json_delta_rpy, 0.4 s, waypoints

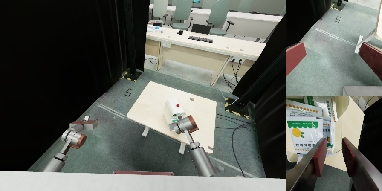R 513 -290 199, 53 -41 -74, -1 -88 48, 23. L 540 424 160, 72 0 -69, 1 -100 1, 84. Base. Camera 62 2 978, 68 1 -73, 2 -100 0

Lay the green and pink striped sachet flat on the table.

{"right": {"position": {"x": 26.2, "y": -15.6, "z": -30.8}, "rotation": {"roll": 0.0, "pitch": 0.9, "yaw": 1.8}, "grip": 0.26}, "left": {"position": {"x": 0.0, "y": -0.2, "z": 0.0}, "rotation": {"roll": 0.0, "pitch": 0.0, "yaw": -0.1}}, "base": {"forward": -0.1, "left": 0.0, "turn_left": 0.0}}
